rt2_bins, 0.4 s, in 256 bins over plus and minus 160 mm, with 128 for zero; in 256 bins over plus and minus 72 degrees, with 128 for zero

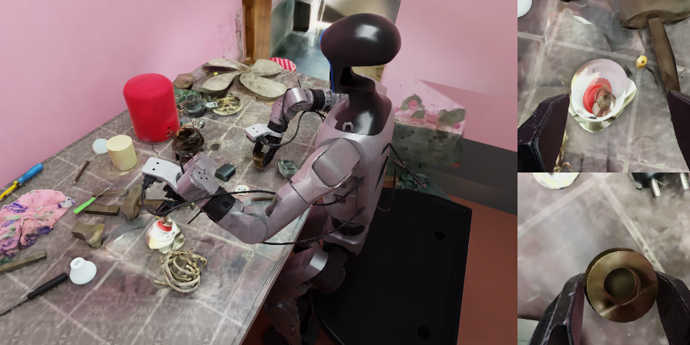R 264 -78 35, 24 42 -88, 87 -50 -1, 44. L 350 254 131, 61 11 -78, 22 -97 3, 63. Camera -98 658 769, 32 -65 -69, -89 -45 0

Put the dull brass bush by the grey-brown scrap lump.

0 124 113 161 133 125 128 255 128 128 128 128 128 128 55
